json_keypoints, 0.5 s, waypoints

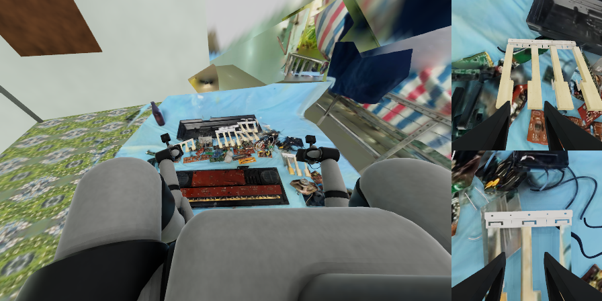R 545 -387 102, 64 -14 -75, -21 -98 0, 39. L 603 359 97, 76 17 -63, 35 -92 17, 35. Base. Camera 62 59 662, 69 -1 -72, -1 -100 0
{"right": {"points": [467.8, -370.2, 191.8, 551.4, -358.2, 101.5, 538.8, -416.3, 101.7]}, "left": {"points": [511.9, 338.9, 172.6, 612.4, 333.9, 101.6, 593.1, 384.7, 92.2]}, "base": [0.0, 0.0, 0.000]}

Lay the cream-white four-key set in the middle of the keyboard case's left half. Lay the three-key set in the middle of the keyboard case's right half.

{"right": {"points": [464.6, -373.7, 144.3, 542.7, -364.2, 49.0, 529.9, -422.3, 51.2]}, "left": {"points": [540.0, 329.6, 137.3, 640.0, 324.1, 65.6, 621.1, 376.6, 57.3]}, "base": [-0.1, 0.1, 0.000]}
